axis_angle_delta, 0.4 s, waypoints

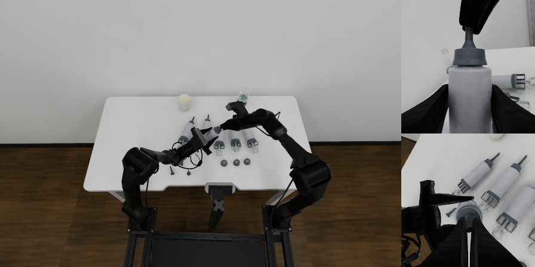R 343 -64 256, 27 61 -75, 50 -75 -43, 5. L 345 -19 192, 60 -79 -10, -77 -55 -30, 43. Camera -164 45 1079, 50 -1 -87, -1 -100 0

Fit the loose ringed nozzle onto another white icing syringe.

right position: -0.1 0.2 -0.3; rotation: 0.83 0.55 0.02 0.7; gripper: 0.0
left position: 0.0 0.0 0.0; rotation: 0.50 0.74 0.44 0.1; gripper: 3.1
